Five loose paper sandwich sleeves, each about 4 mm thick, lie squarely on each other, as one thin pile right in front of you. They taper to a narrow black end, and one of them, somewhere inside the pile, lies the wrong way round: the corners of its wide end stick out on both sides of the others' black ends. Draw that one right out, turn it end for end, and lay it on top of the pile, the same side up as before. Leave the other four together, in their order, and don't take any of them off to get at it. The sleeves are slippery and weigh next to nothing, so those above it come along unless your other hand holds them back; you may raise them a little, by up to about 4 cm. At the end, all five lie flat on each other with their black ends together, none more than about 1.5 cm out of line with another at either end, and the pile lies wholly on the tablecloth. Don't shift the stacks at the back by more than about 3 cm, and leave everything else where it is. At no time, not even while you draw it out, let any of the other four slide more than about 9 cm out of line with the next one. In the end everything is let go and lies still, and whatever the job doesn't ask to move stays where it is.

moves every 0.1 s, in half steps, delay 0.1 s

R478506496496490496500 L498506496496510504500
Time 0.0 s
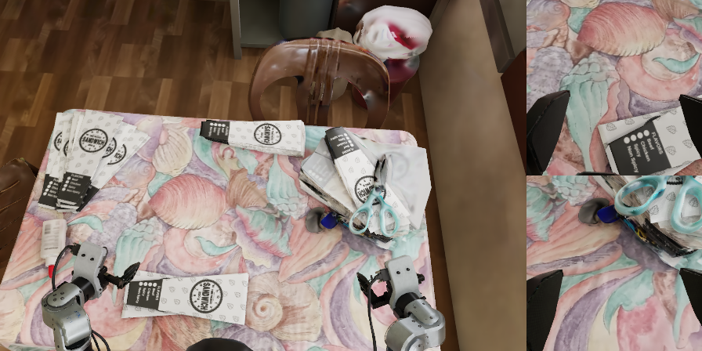C565 R564727302474563573595503530082e563718237 L426728308537560571591492459082e418722243

R455512494493482493500 L495514490493518509500
R418520488486464485500 L488524483488534517500
R392526484484454481500 L488528479486544523500
R376530482480446480500 L486532477482550526500
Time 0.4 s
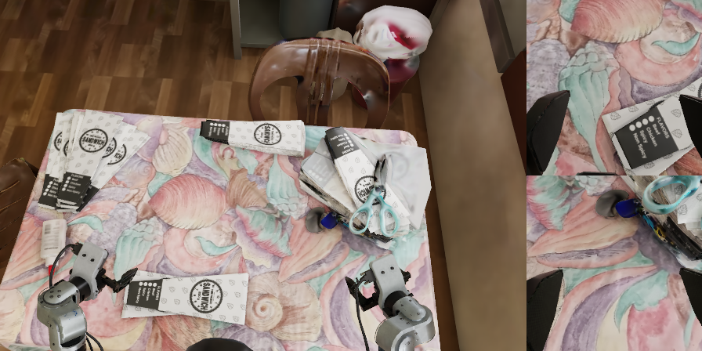C565 R553730301468570564589499546082e563717239 L424732305542569560583497445082e416718242

R371532480480444480500e504472536 L488534477482552526500
R375536478478446478500e499468548 L486534475482552526500
R375540474476446480500 L484536475482552526500e482448502
R377544474476446480500 L480538476483552528500e485446508
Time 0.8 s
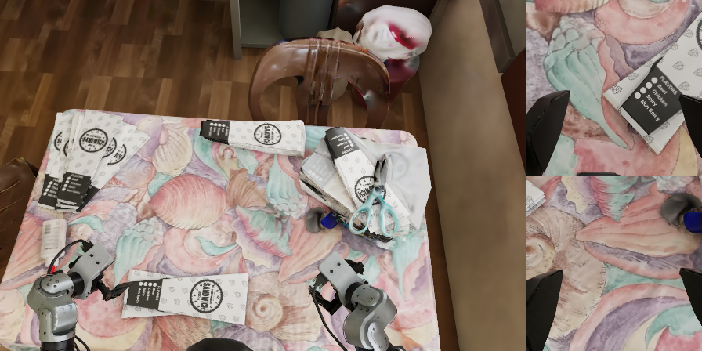C565 R531734298459580544568495573082e562713247 L422738301545581537562502422082e412712241

R385546473478446478500 L485538473482552524500
R391552475478448476500 L488540477484552524500
R401554476479448474500 L484540477485552528500
R416562480481450472500 L478546478487552533500
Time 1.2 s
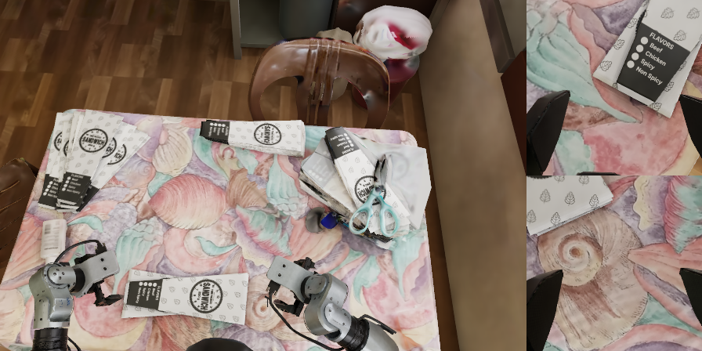C565 R510742295460589520540497592082e554710259 L420745297541590515533501406082e411706244

R426568483485448471500 L478550478487552535500e502484518
R445562489489456475500 L482544484493544531500e501482514
R461554494494462480500 L485538485494536525500
R476536498499474486500 L491528491497524514500
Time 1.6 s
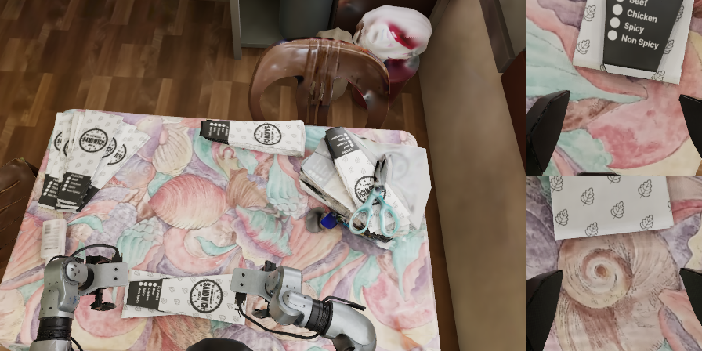C565 R499753291470595502512502599082e545709267 L418753294526596499505498400082e412705247

R480524504501480490500 L490516499499518512500
R487508509504490496500 L494508501501510508500
R493498509504496500500 L494502503e498488502
R495492509 L496498502e498488500
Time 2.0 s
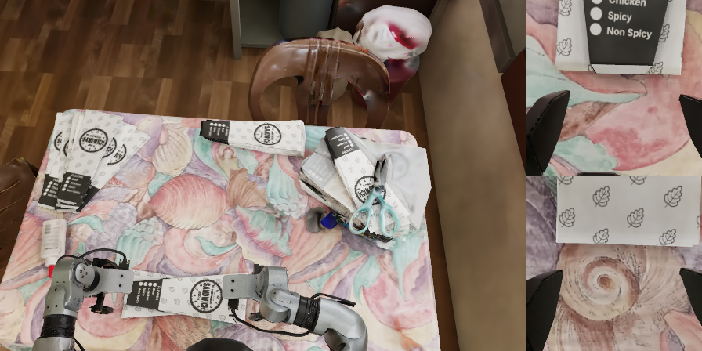C565 R497757290475597498504503600082e542710268 L417756293520598497497497400082e412705248

R495492509 L500494504
R495492509 L502496504
R495492509 L500494504
R495492509 L500494504
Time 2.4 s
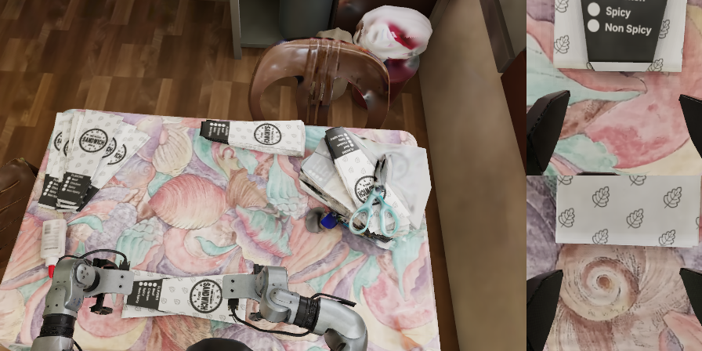C565 R497757291475597499503502600082e542710268 L417756293520598496497497400082e412704248

R495494507 L498496504
R496496504 L498496504
hold
hold
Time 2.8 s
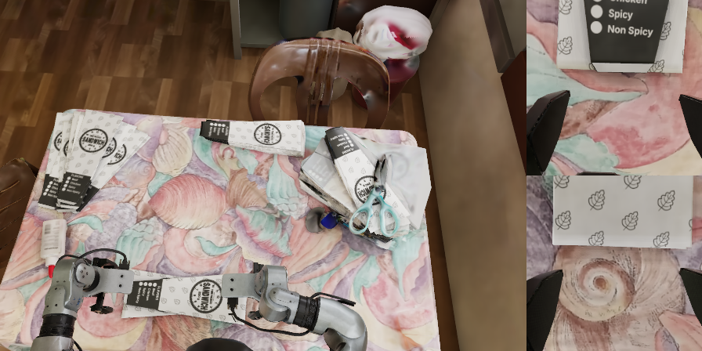C565 R497756291474597500503501600082e541709268 L417755293520598497497498400082e412704248

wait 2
R500506500500502500500 L500506500
R502512502500504498500 L500512502
R502514502 L500514502
R504516500498506498500 L500518500
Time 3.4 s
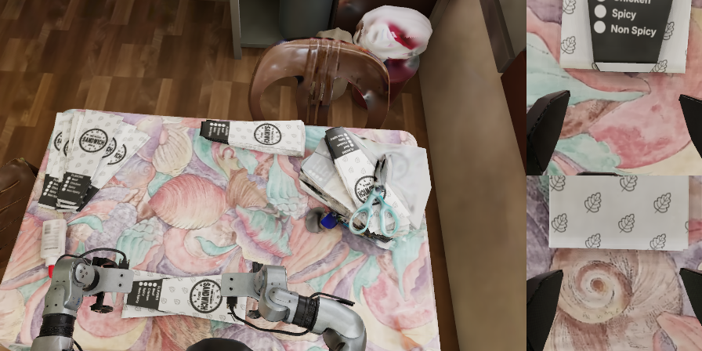C565 R496757292474597501505500600082e541710268 L417756294521598498497499400082e412704248

R504518498498506500500 L498518500
R504520496 L498520500e503496508
R504520498 L498520498e501494508
R502520498 L501520494
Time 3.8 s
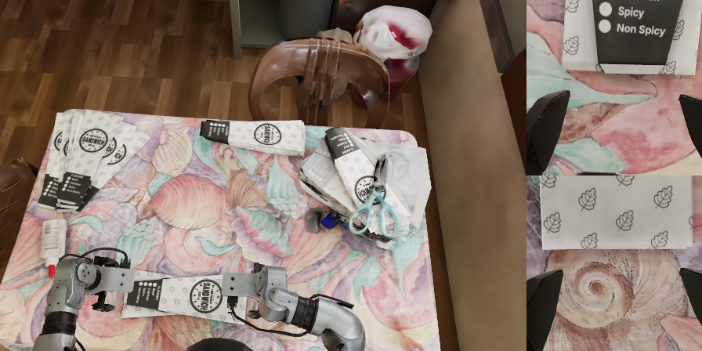C565 R497759292474597502507500600082e541711267 L416758295520598499497499400082e413705249

R502516498 L501518494
R502518496 L502516498
R502518496 L504518498
R501522494 L502518498
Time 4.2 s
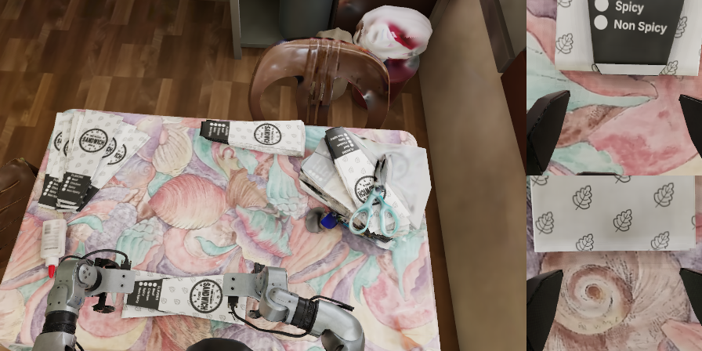C565 R497761293474596502507500600082e541713267 L417760295521598498497499400082e413705249

R501518494 L502516496
R501520494 L500516496
R501522494 L500518496
R503524492 L500520496
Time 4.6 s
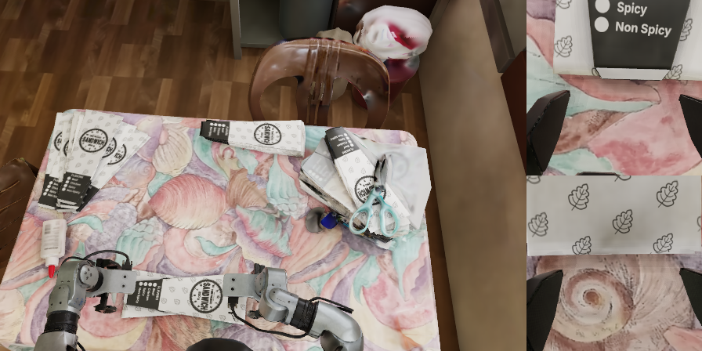C565 R497764293474596502508500600082e540714266 L417762295521598498497499400082e413705250

R503520492 L500518496e503496506
R503516494 L500514496e501494506
R501514494 L501514494
R501514492 L501516494
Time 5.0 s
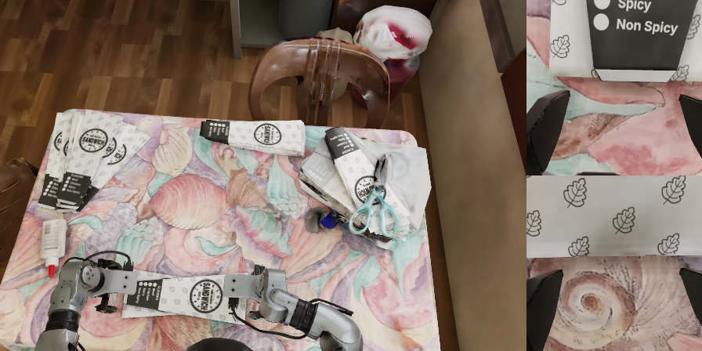C565 R497766293474596502508500600082e540715266 L417764294520598498497499400082e413705250

R501514492 L502512496
R503514492 L504512498
R503514492 L504512498
R503514492 L502514496
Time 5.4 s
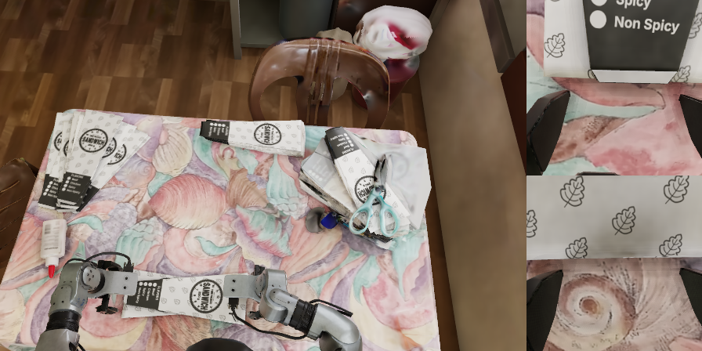C565 R497767293474596502508500600082e540716265 L417765294521598498497499400082e414706251

R503516492 L502514496
R503518490 L502514496
R500500500500500500500 L500500500500500500500
R500500500
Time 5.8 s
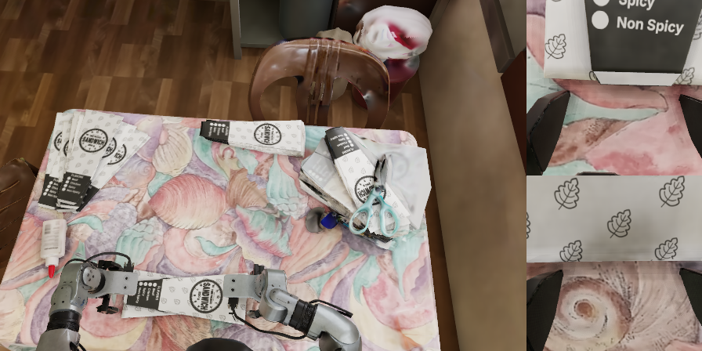C565 R496767294473596504507498600082e540716265 L417765295521598499497500400082e414706251

hold
hold
R500502496
R500502496
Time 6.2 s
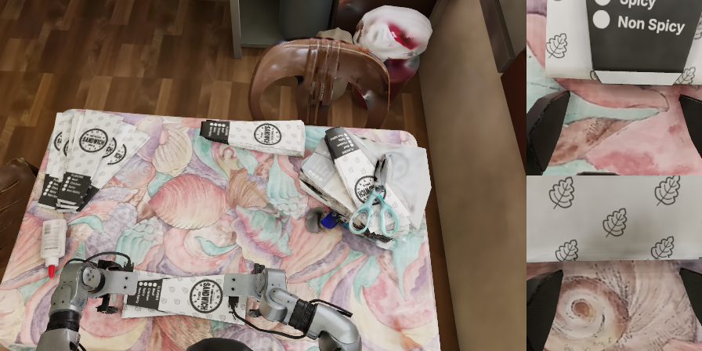C565 R496767295473596504507498600082e540716265 L417765295521598499498500400082e414706251

R497502486496498500500 L502502496
R494502478494498499500 L503504492496500500500
R490502477494498499500 L509504493
R490504481496498496500 L512502495
R495502488 L520502494
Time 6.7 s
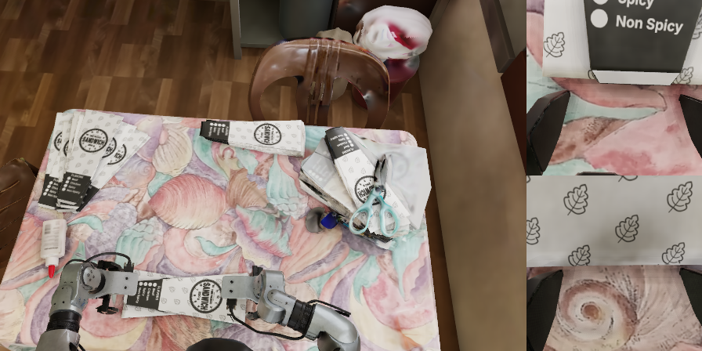C565 R495767292474596502507499600082e539716265 L417765295520598499498499400082e413706250

R499502492 L523504494
R499502494 L528504497
R500502496 L530504497
R500502496 L522504496
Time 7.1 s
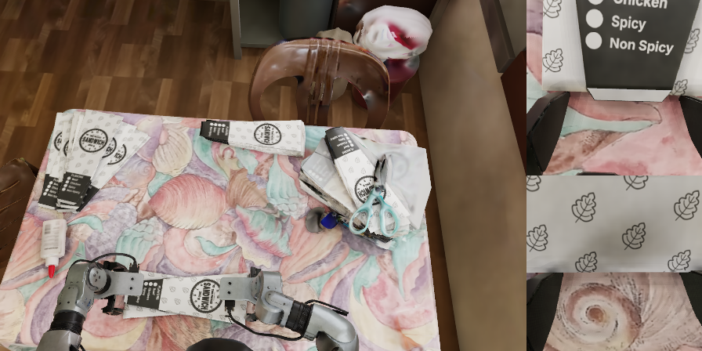C565 R495767292474597502507500600082e538716266 L421765294520598498498498400082e413705250

R500502496 L520504496
R500502496 L520502496
R500502496 L522502496
L516504494
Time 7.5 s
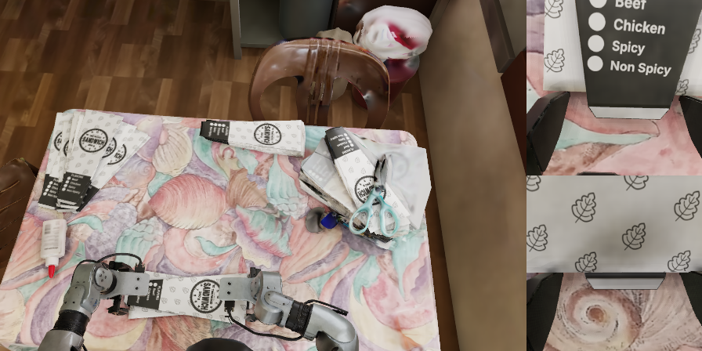C565 R495767292475597502506499600082e538716266 L424765294520598498498498400082e413705250

L514504497
L518502496
L516502496
L512504497
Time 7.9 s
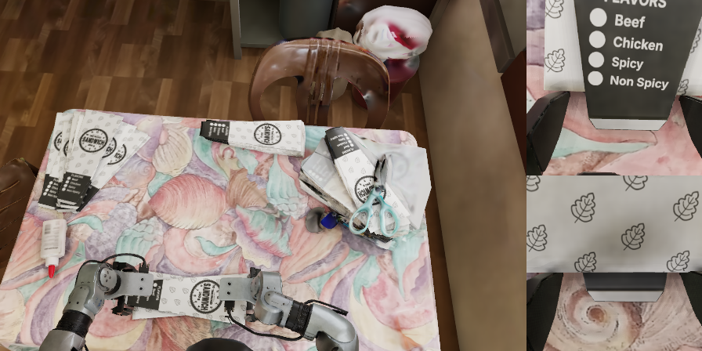C565 R495767292475597502506499600082e538716266 L426765294520598498498498400082e413705250

L506502497
L506502497
L506504497
L504502498
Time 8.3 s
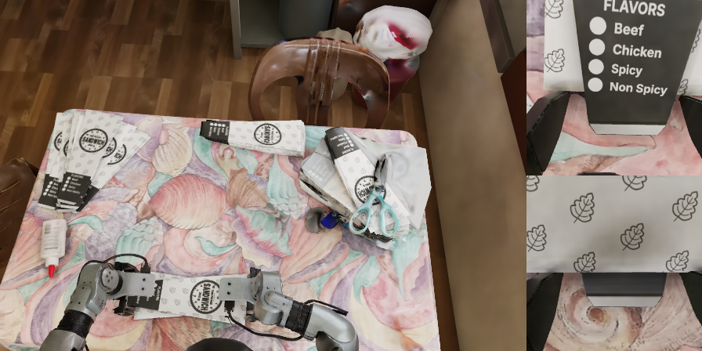C565 R495767292475597502506499600082e538716266 L426765294520598498498498400082e413705250

hold
L502502498
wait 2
R504500498 L498490498
R508500497498498500500 L494478499
R510500497498498500493 L490464501
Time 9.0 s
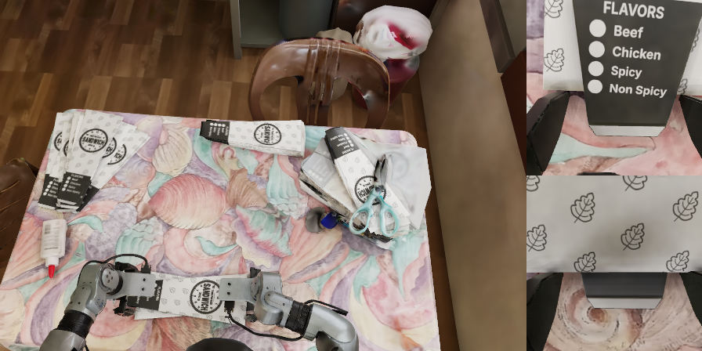C565 R495767291475597502505500600082e539716266 L426764293521598497498497400082e413704249

R512500499500498500493 L490460503
R508500499 L494470505
R506500499 L497478506504502500476
R504500502 L495484507502502500476
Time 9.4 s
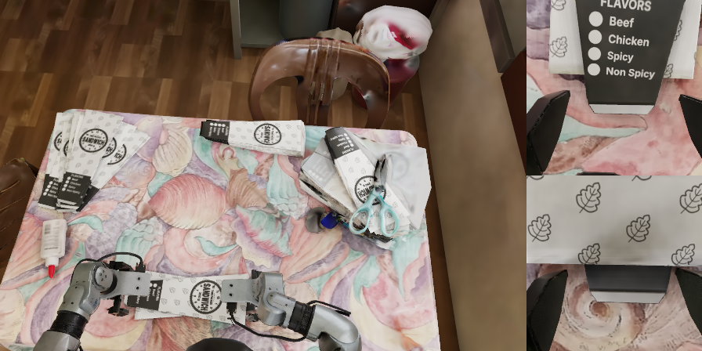C565 R496767291475597501504500600076e540716265 L425760293521598497498497400071e412702249

R504500502 L495488507502502500460
R504500504 L495492507502500500464
R504500504 L497500506504498500477
R504500504 L499506506504500500494
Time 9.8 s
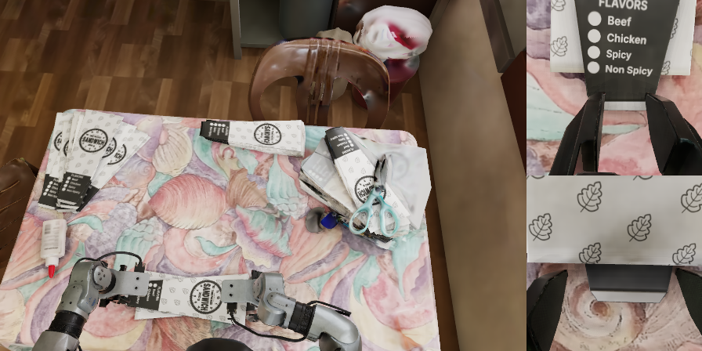C565 R496767291475597501504500600075e540716265 L424759293521598496496497400024e412702249

R502500502500502500489 L499512506
R502500502500502500489 L499514506
R502498502500500500494 L494510505
R500498500500500502477 L494508501
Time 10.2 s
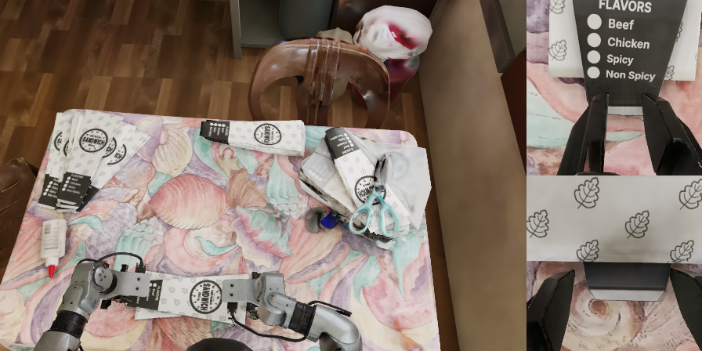C565 R496767291475597501504500600065e540716265 L425761293522597497496498400024e412703249

R500500500500500502478 L494510497
R498498500500500502488 L496508496
R498498500500500500489 L494508497
R498500500500500500489 L496506496
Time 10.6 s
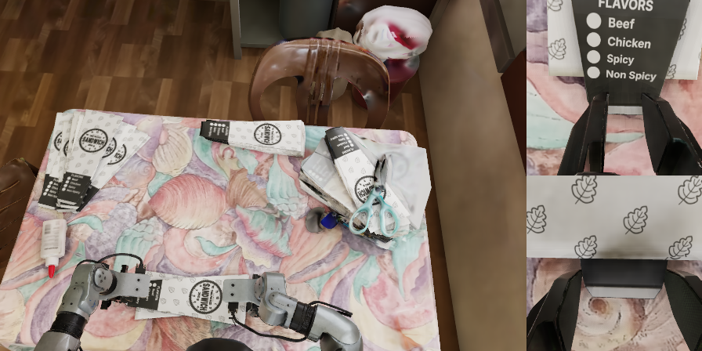C565 R497767291474597501505500600055e540716265 L425762293522597498496499400024e412703249

L496506496
L496506496
L496506496
L496506496
L496506496
L496506496
L496506496
L496506496
L496506496
R512498501 L496506496
R526496499 L496506496
R556496497 L496506496
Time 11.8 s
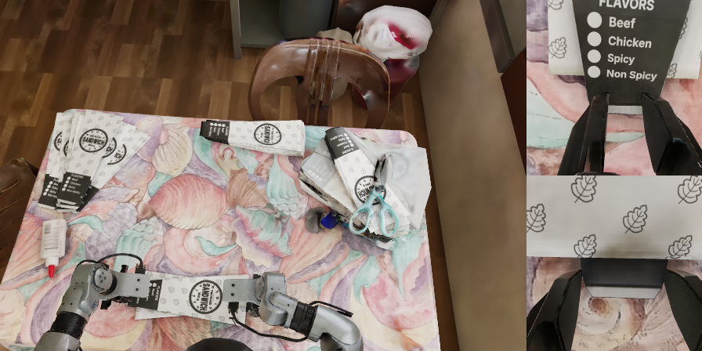C565 R498767291474597501504500600055e543715264 L425762293522597498496499400024e412703248

R580494498500504500490 L496506496
R610494497500506502490 L496506496
R626494496500508502490 L496506496
R625492504502522504490 L496504498
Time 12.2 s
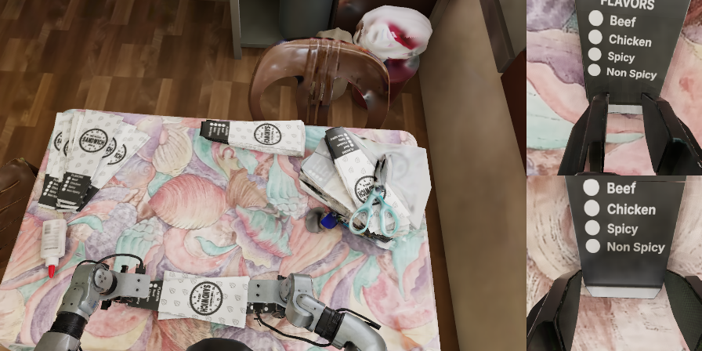C565 R518767290476597502509501600055e554713258 L425762293522597498496499400024e412703248

R612490511502534504490 L498504498
R573490525502548504490 L498504498
R546490536504556502490 L498504498
R514492543504562500490 L498504498
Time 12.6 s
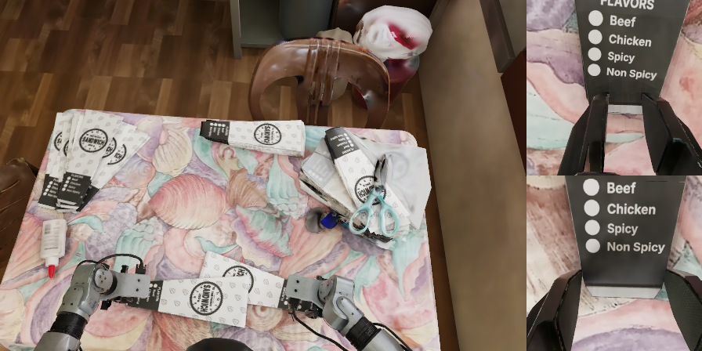C565 R532766292475597507533502594055e561711251 L425762293522598498496499400024e412703248

R506494542502564498490 L498504498
R493494547502566498490 L498504498
R489492551502566496490 L498504498
R477492554500568496490 L498504498
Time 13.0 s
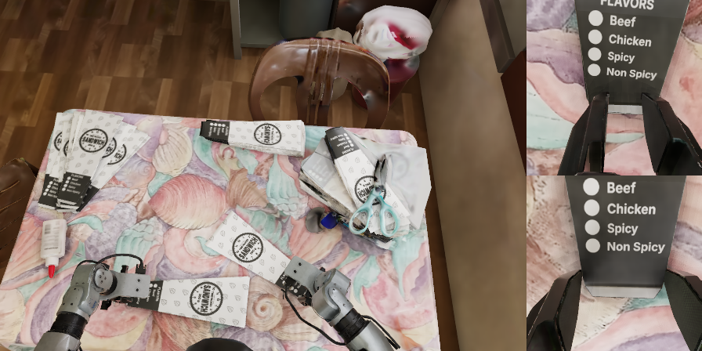C565 R528766300479596516565502576055e552715257 L425762293522598498496499400024e412703248

R474492559499568494490 L498504498
R468496565500566496490 L498504498
R490498543499544494490 L498504498
R512498517501526492490 L498504498
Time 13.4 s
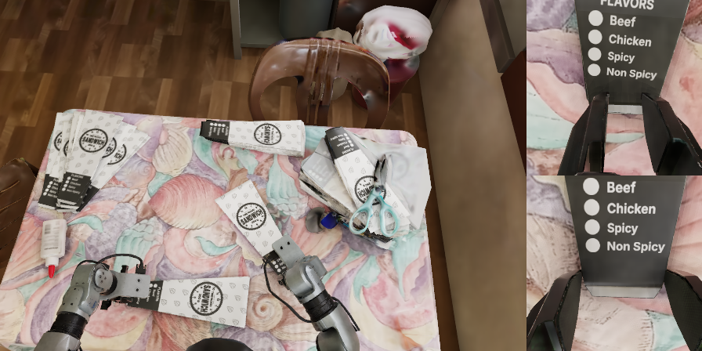C565 R519766309483597520587505550055e539717264 L425762293522598498496499400024e412703248

R499492526503532490490e486470523 L498504498
R451490535504546496490e441472532 L498504498
R417492532498558502490 L498504498
R416502520498562502490 L498504498
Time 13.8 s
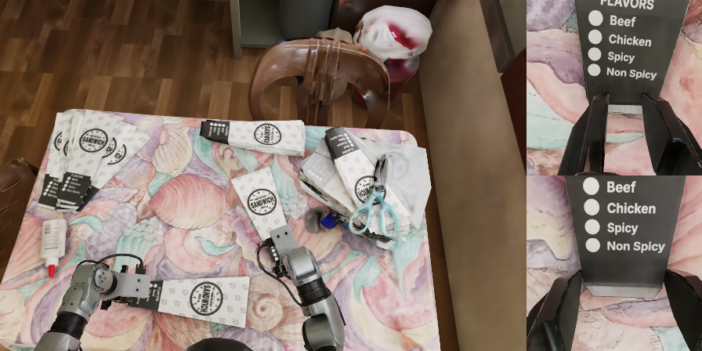C565 R512766313492597523596501528055e529714268 L425762293522598498496499400024e412703248

R427502517500566496490 L498504498
R445504511501560494490 L498504498
R455502508501550494490 L498504498
R471498511503538494490 L498504498
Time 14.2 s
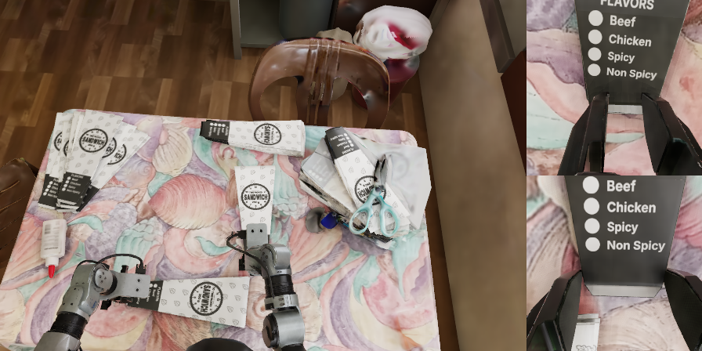C565 R498767314500597523600501495055e514712269 L425762293522598498496499400024e412703248

R473498507502526496490 L498504498
R482498506502516496490 L498498502
R488498505504510496490 L499492508
R494498505504504496490 L499478508498498498500
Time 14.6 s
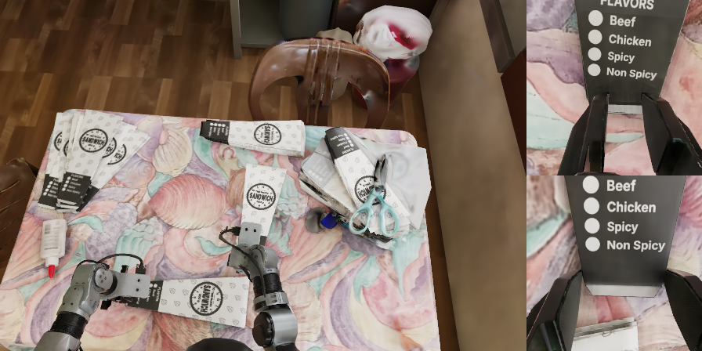C565 R494767315504597523598500481055e510709269 L425762293522598497496498400024e412703249

R503496506 L499466508499498494500
R500496504502498498519 L524456522503488488506
R502496504504498496519 L552450541508478481506e504486516
R503488506504496496516 L586460560508462477514
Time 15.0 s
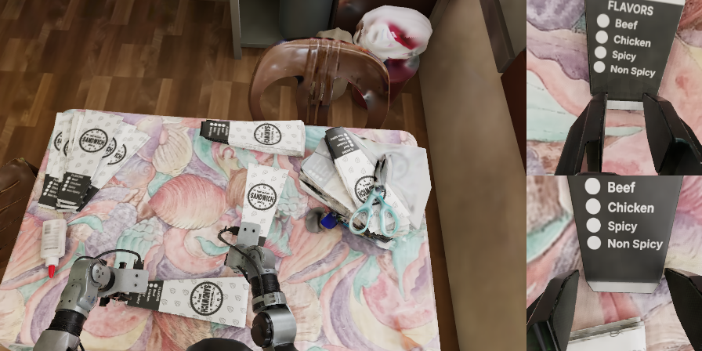C565 R493767315504597523598501481071e510709269 L427756296526596499503498400029e413703251

R507478513506496495505 L607476566506454477511
R524462520510488495508 L611490567502448480516
R541444532516480496506 L607492568502446484511
R582440538522468498500 L598494561503442488514
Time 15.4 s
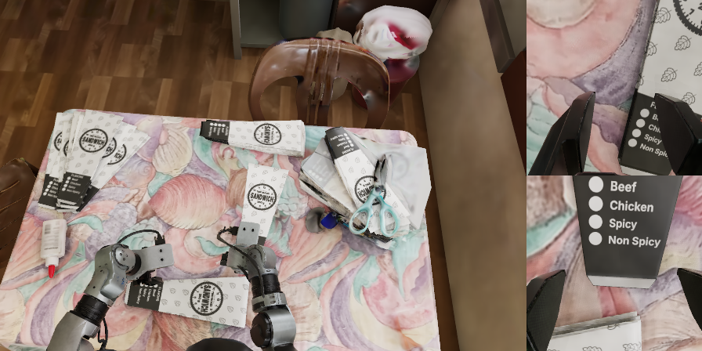C565 R496763316503597525599500486081e513710269 L448754308538592511530499405049e419708259

R608446536522456498500 L594494555503442492509
R620450518524452498500 L587494546501440494512
R611450501524452498500 L581492542502440496508
R584452478525452506500 L572492533500440500510
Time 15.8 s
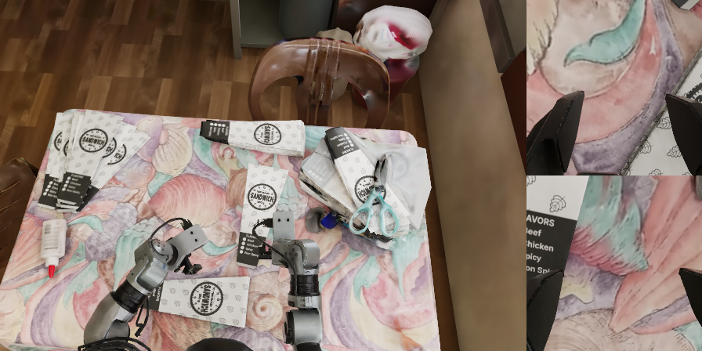C565 R523756321500593538600499504081e531713267 L466756316536590523560497420064e432715268

R571452467527456507500 L565492530500440502506
R574450461529462509500 L557494527501440506509
R581446462531468509500 L565498512496444502506
R567450469527474509500 L581500504492448499508
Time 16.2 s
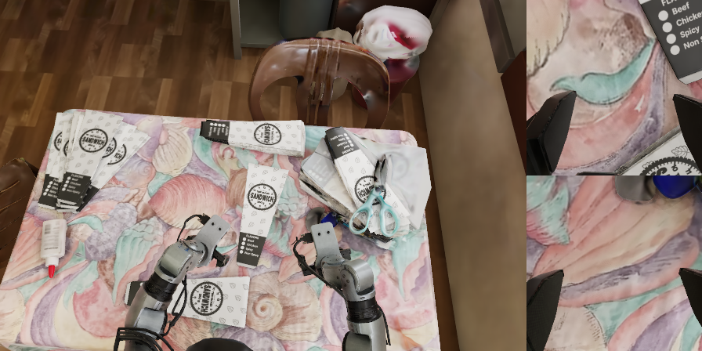C565 R541749313488586549597500523081e556711256 L477757320522592534584500446075e449718273

R554456479525480508500e571448421 L579500508494446501505
R537464492521486506500e543460444 L561502512494452505500
R530470497517490504500 L550504513494458505500e555476505
R510478503513494505500 L530504515497470506500e531472509
